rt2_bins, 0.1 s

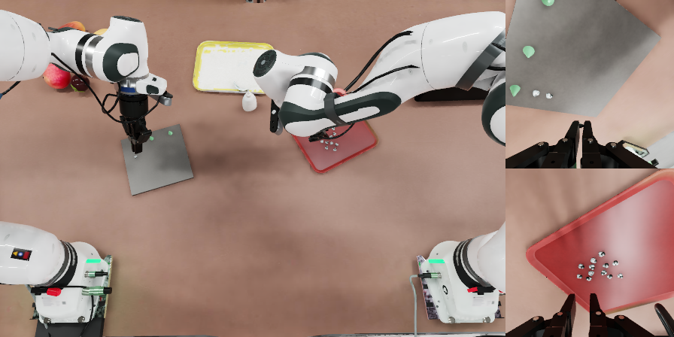R 375 -182 95, -5 -51 -86, 100 -5 -3, 19. L 326 367 99, -57 13 -81, -61 -73 31, 8. Camera -93 15 1045, 35 1 -94, 0 -100 -1

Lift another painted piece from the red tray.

0 128 127 124 121 129 127 201 127 130 122 137 123 125 254
